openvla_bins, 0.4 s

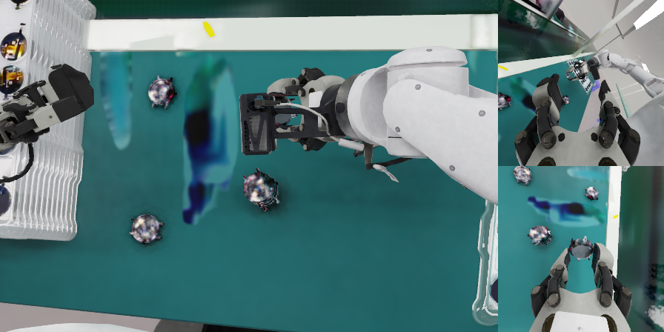R 45 -74 746, -53 -5 84, -5 -99 -9, 42. L -201 -84 646, 93 -37 -7, 10 42 -90, 65. Camera 859, -19 -16 -97

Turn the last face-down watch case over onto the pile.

106 141 98 143 73 135 0 162 140 131 116 139 175 140
